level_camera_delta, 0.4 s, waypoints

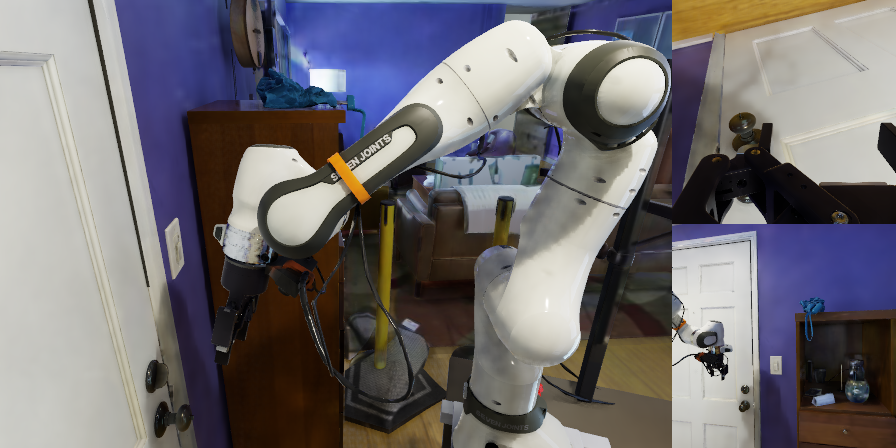R -176 440 540, -23 96 -16, -11 -19 -98, 76. Camera 102, 0 37 93, 100 0 0

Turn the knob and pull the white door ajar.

R416639570519484512499
